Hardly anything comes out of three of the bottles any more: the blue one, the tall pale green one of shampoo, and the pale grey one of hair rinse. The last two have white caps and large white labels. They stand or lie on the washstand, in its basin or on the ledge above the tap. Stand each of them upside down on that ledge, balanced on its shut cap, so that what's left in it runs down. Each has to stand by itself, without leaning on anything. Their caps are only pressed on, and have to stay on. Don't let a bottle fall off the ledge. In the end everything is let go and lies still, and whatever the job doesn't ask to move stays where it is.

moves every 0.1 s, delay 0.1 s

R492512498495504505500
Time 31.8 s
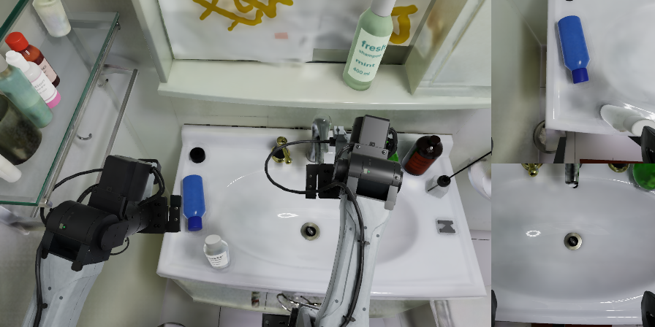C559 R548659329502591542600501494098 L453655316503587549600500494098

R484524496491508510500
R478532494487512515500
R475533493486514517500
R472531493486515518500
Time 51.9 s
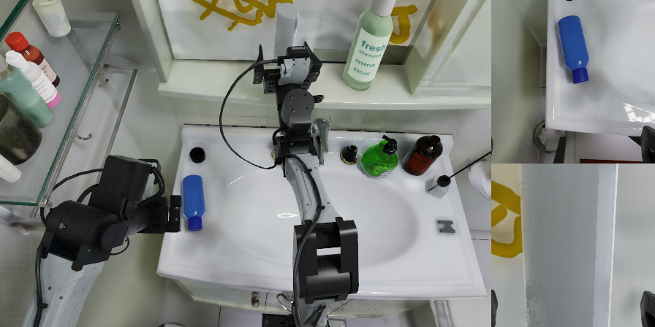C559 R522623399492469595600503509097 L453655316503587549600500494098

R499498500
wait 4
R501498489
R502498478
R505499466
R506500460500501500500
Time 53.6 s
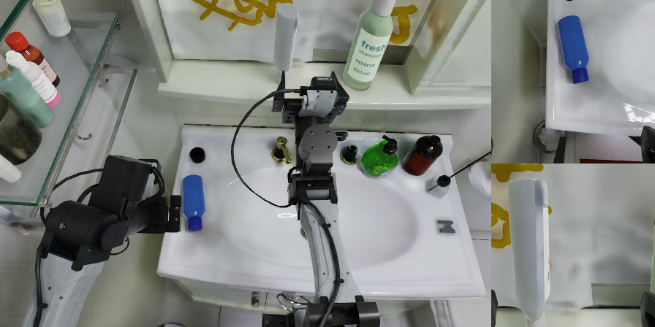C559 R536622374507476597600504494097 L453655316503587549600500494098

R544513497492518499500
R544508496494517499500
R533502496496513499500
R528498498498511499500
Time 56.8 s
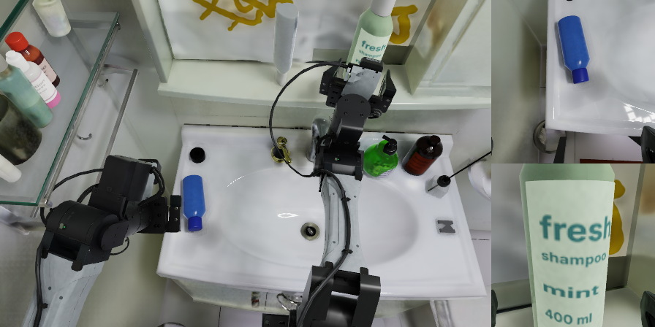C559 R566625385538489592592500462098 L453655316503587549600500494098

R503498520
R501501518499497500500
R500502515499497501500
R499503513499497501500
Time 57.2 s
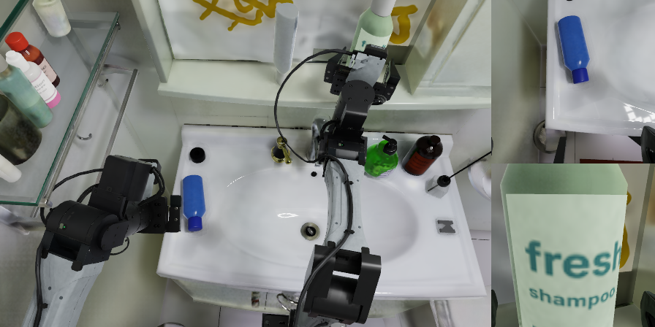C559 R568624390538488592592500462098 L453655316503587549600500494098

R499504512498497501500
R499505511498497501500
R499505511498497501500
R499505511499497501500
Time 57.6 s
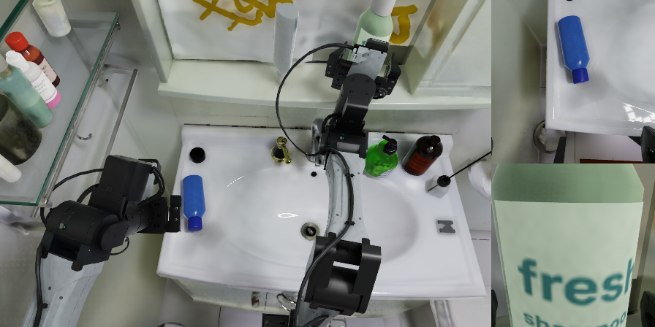C559 R569623393538488592592500461098 L453655316503587549600500494098

R499506510498497501500
R498506507498497501500
R497505504499497501500
R496504503499497501500
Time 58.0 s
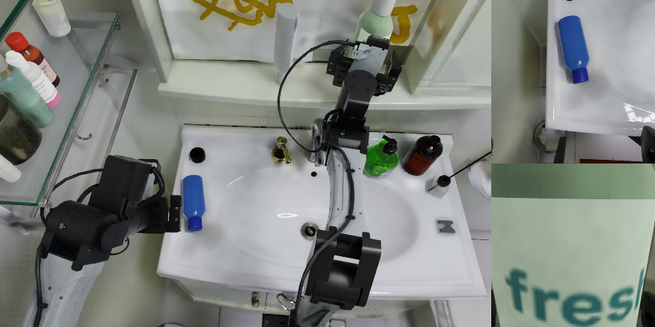C559 R570624395538488591592500461098 L453655316503587549600500494098

R496505503499497501500
R495505503499497501500
R495505503499497501500
R496505503499497501500
R497504502
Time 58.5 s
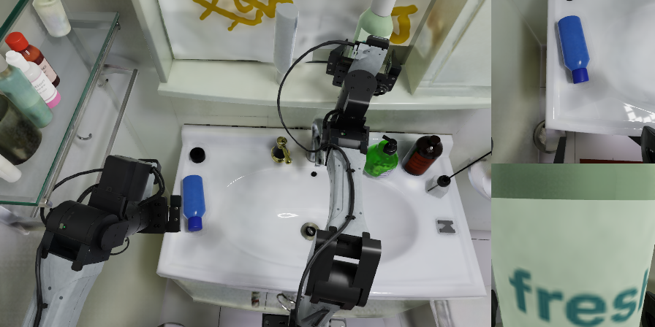C559 R569624395537488592593500463098 L453655316503587549600500494098

R498504502
R499503501
R500503500
R500503500
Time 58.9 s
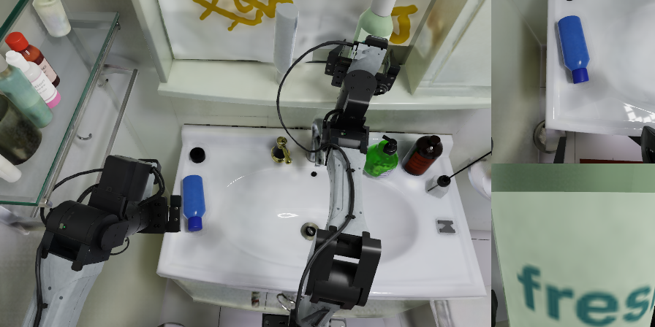C559 R569624396536488593593500464098 L453655316503587549600500494098

hold
hold
R500502500
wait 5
R500501500499500500494
R500502500499500500494
R500500500500500500488
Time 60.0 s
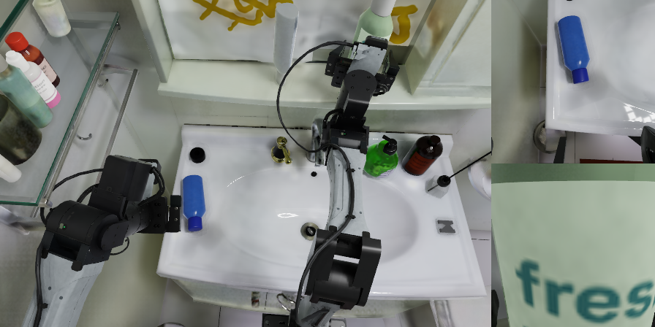C559 R569625396536490593593501464093 L453655316503587549600500494098

R500499499500500499488
R500499500500500499488
R500499499500500499488
R500499499500500500488
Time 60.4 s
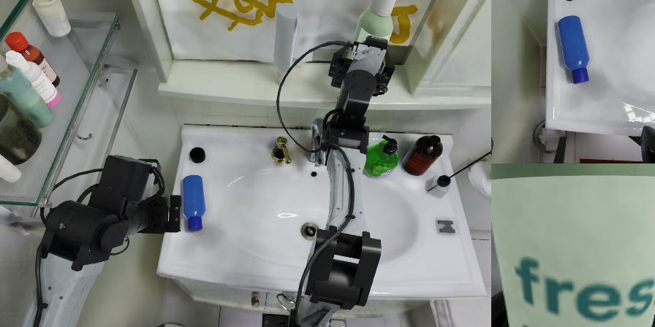C559 R569625396536490593593501464074 L453655316503587549600500494098

R500499500500500500488
R500499500500500500488
R500499500500500500488
R499499500500500500494
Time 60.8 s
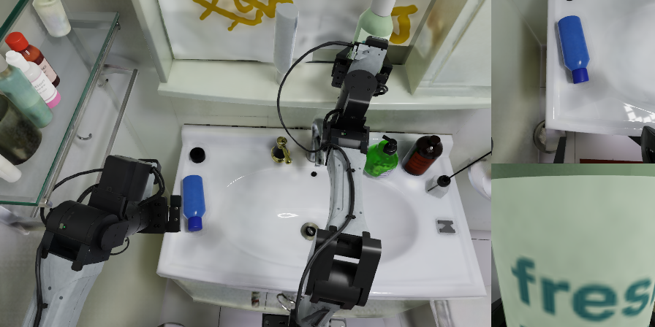C559 R569625396536490593593501464068 L453655316503587549600500494098

R499499500501500500494
R498489495500500500494
R497480491500500500504
R493477477499501503500
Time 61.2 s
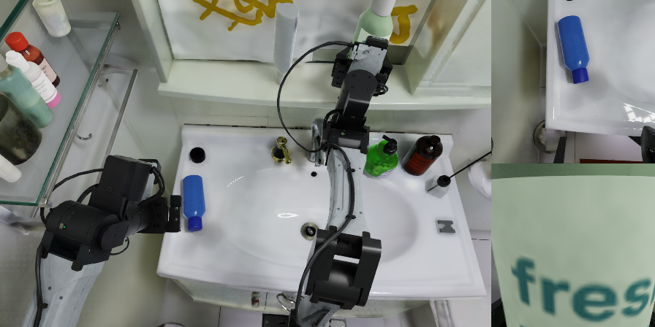C559 R569625396536491593593500464068 L453655316503587549600500494098

R490474463500503505500
R489473458501504506500
R490477453502506508500
R490482449502507510500
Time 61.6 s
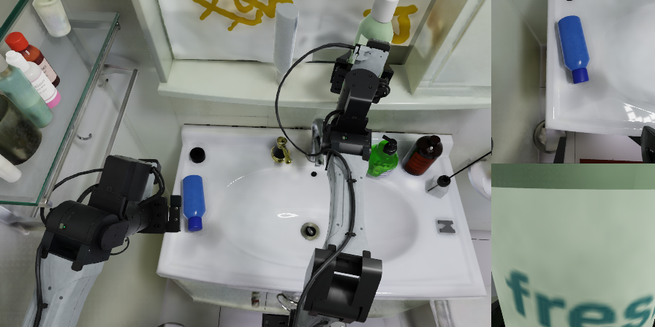C559 R567625387538502593592502462068 L453655316503587549600500494098

R490485445502508512500
R494485459504507509500
R495493463504508510500
R495502462502508511500
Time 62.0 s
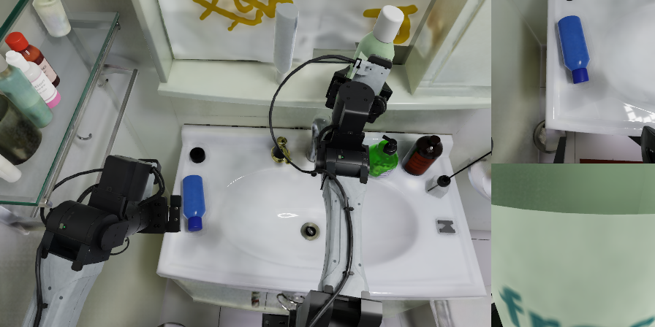C559 R564625376542508590590509458067 L453655316503587549600500494098

R492510455500509513500
R495509466500508511500
R495516473499508511500
R494509473503508511500
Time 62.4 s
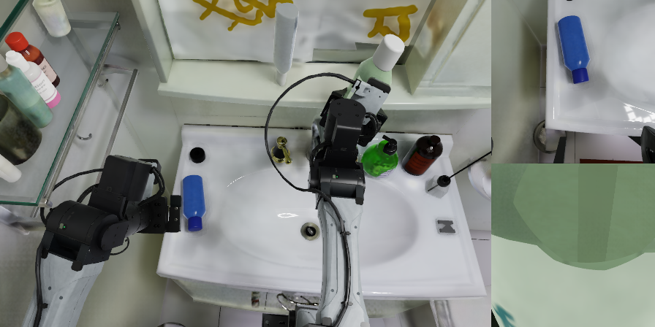C559 R562636366546523586585515450067 L453655316503587549600500494098

R491503466506509511500
R495486469510508508500
R496484471511509508500
R496492472509509509500
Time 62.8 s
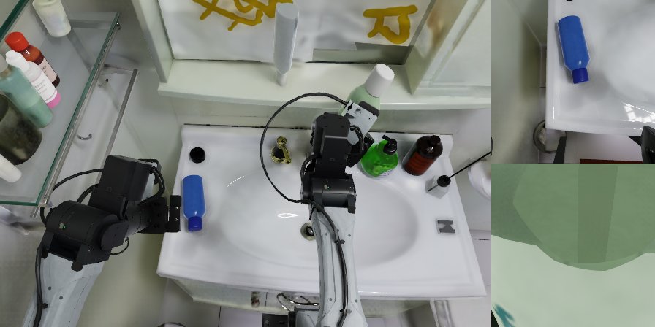C559 R559646360548533582581520445067 L453655316503587549600500494098

R493505470506509510500
R496498478507508508500
R497498479508509508500
R498500478508510509500
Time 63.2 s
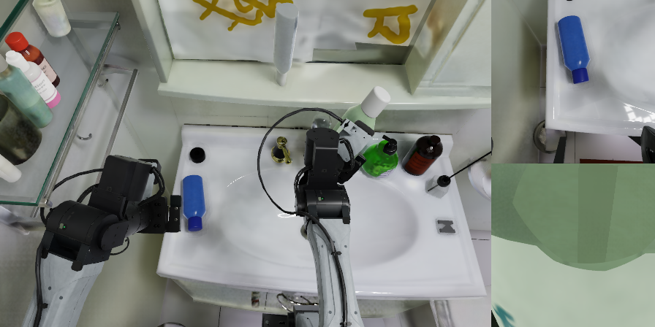C559 R556655354548541578577523440067 L453655316503587549600500494098

R496508475506511510500
R499499481507510508500
R499500483508511508500
R499503482508512508500
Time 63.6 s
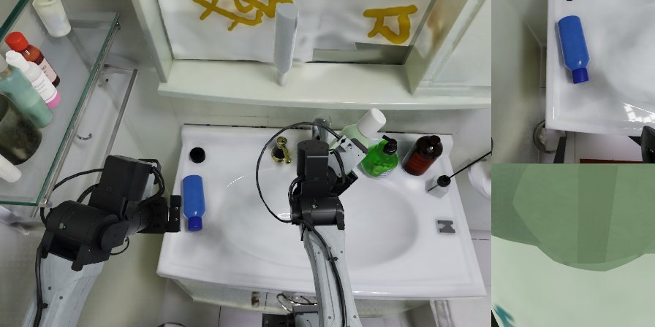C559 R553666349547550572570528434067 L453655316503587549600500494098

R497512479506512509500
R500503484506511506500
R499502487507511506500
R498504487508512506500
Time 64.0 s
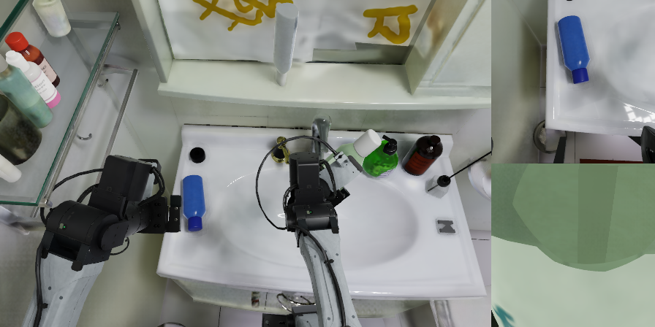C559 R550676344547558566563531429067 L453655316503587549600500494098

R496515485506513507500
R499507488506511505500
R499506490507512505500
R498509491507512505500
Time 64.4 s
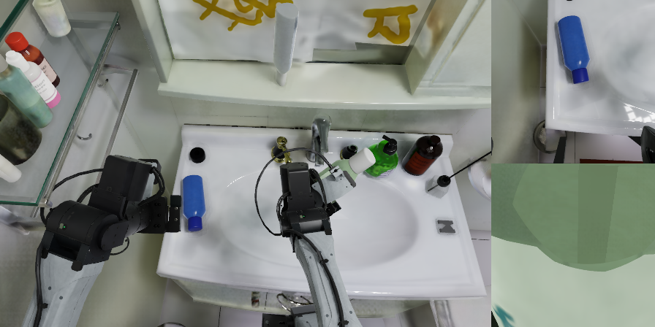C559 R547686339546564561555533424067 L453655316503587549600500494098

R495519489505512505500
R498511492505511503500
R499513494504511502500
R498516495504512503500
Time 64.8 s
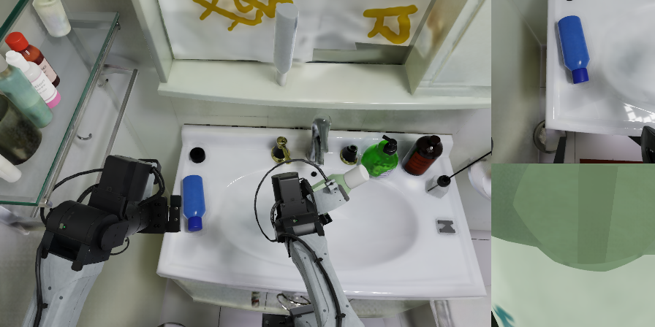C559 R544695336544570556548535419067 L453655316503587549600500494098

R496524493503512503500
R499514496504510502500
R500514499504511503500
R499517502503512505500
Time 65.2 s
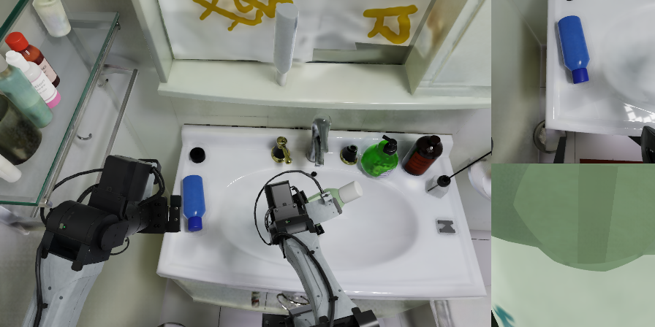C559 R541706332544575549539533414067 L453655316503587549600500494098

R497527501500512506500
R498532502496512509500
R499533505494513512500
R501518508498511509500
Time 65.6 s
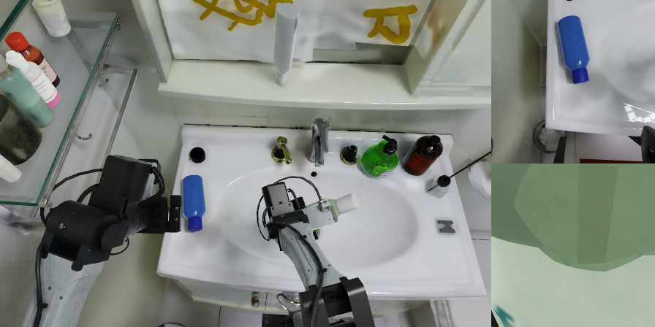C559 R539720330540585535527526407067 L453655316503587549600500494098

R503515514499512510500
R504514521499512512500
R507521526497514515500
R507525528497513516500
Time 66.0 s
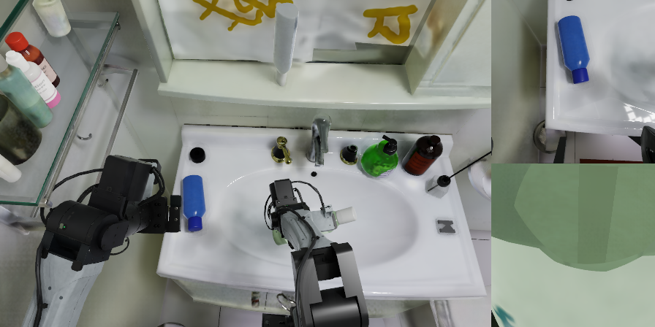C559 R541732330531593519512516402067 L453655316503587549600500494098

R504512525501509511500
R503514523502507510500
R504519524503507510500
R507525524501508510500
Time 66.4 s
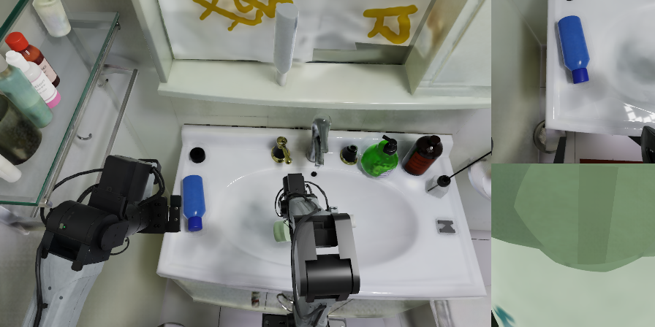C559 R541740332520597512502512401067 L453655316503587549600500494098

R506525518501507507500
R504520517503505505500
R503516517504503503500
R504512515504503501500
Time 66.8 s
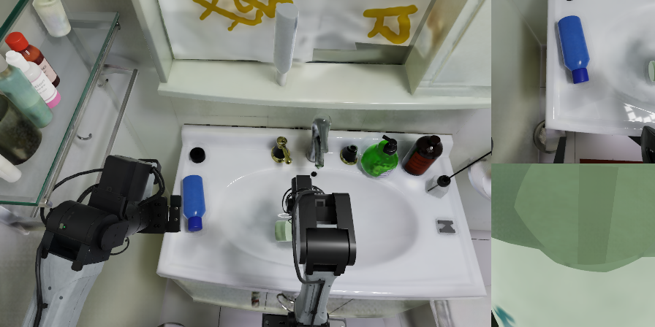C559 R542751334512599508495509400067 L453655316503587549600500494098

R505506514504502500500
R505503514504502499500
R505502514504502499500
R505503513504502498500
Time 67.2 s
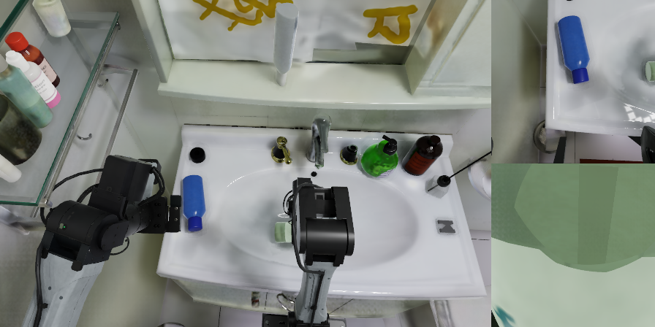C559 R542756334510599507494508400067 L453655316503587549600500494098

R505503513505502498500
R505504513505501498500
R505505509503501498500
R504505506
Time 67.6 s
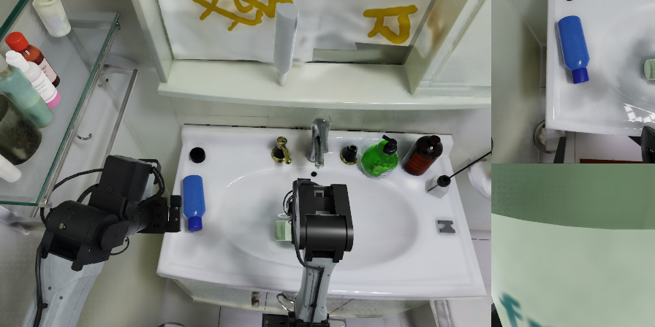C559 R542758336510599510493510401067 L453655316503587549600500494098

R504503506
R503501506
R503499505
R503499506
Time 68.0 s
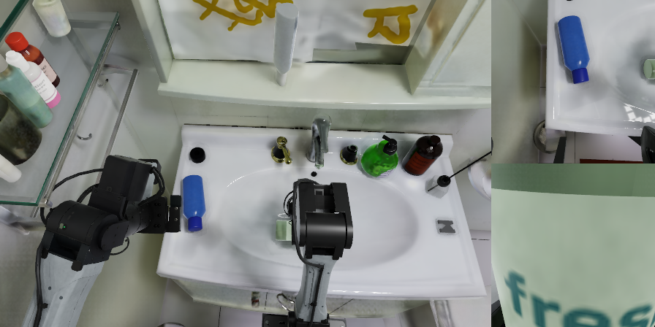C559 R542759336510599510493510401067 L453655316503587549600500494098

R503499506
R503499505
R503498505
R503498505
R503498505
R503498505
R503498505
R502498504
